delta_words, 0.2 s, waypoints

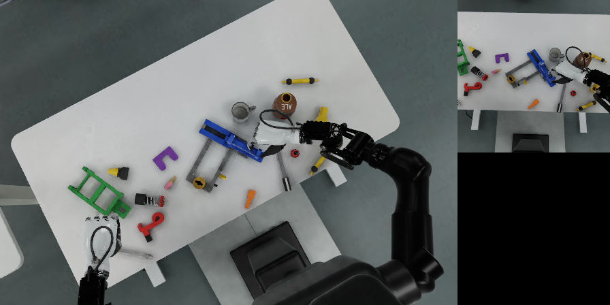R 91 1331 143, -50 50 -71, -85 -13 50, 30, tips -67 132 180, -67 177 195, -65 125 143, -84 131 131, -103 137 120. L -292 1140 -76, 31 93 21, -14 -17 98, 0, tips 39 123 193, 42 158 206, 45 124 155, 66 127 146, 87 134 139. Camera 1395, 0 99 11, 100 0 0

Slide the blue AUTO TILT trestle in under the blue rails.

R right 3 away 3 tipaway 8 cw 5 tipleft 8 open 6t500500500i500500500 L up 1 tipaway 0t500500500
